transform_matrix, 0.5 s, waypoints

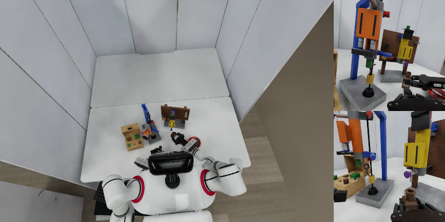R 395 -56 69, 75 61 -25, 63 -78 0, 30. L 303 50 99, 83 -52 -20, -49 -85 18, 0. Camera -112 20 1326, 49 -3 -87, -10 -100 -2
right matrix: 0.194 0.629 0.753 0.395 0.153 -0.778 0.610 -0.056 0.969 -0.003 -0.247 0.069; gripper: 0.030
left matrix: 0.261 -0.489 0.832 0.303 0.049 -0.854 -0.518 0.050 0.964 0.176 -0.199 0.099; gripper: 0.000

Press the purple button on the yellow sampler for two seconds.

right matrix: 0.198 0.625 0.755 0.421 0.158 -0.781 0.604 -0.047 0.967 0.000 -0.254 0.068; gripper: 0.019
left matrix: 0.191 -0.523 0.831 0.352 -0.038 -0.850 -0.526 -0.006 0.981 0.069 -0.183 0.114
